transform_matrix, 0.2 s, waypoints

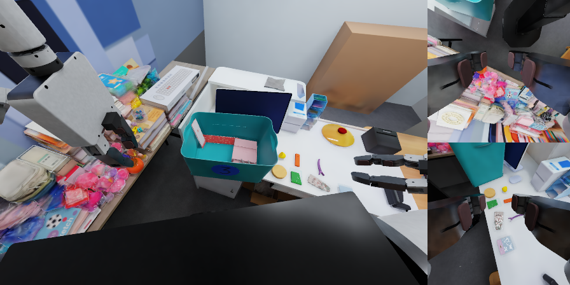R 220 -620 221, 52 52 -68, 69 -72 -3, 72. L 331 234 345, 0 1 -100, -100 4 0, 60. Base. Head -8 54. Camera 62 -10 745, 57 -8 -82, -14 -99 0
right matrix: 0.503 0.693 0.516 0.220 0.458 -0.720 0.522 -0.620 0.733 -0.026 -0.680 0.221; gripper: 0.072
left matrix: -0.045 -0.999 0.005 0.331 -0.999 0.045 0.007 0.234 -0.008 -0.005 -1.000 0.345; gripper: 0.060
base: 0.000 0.000 0.000
head: -0.148 0.951

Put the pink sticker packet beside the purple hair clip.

right matrix: 0.502 0.695 0.515 0.214 0.460 -0.719 0.521 -0.625 0.732 -0.025 -0.681 0.247; gripper: 0.071
left matrix: -0.046 -0.999 0.006 0.331 -0.999 0.046 0.006 0.234 -0.007 -0.006 -1.000 0.345
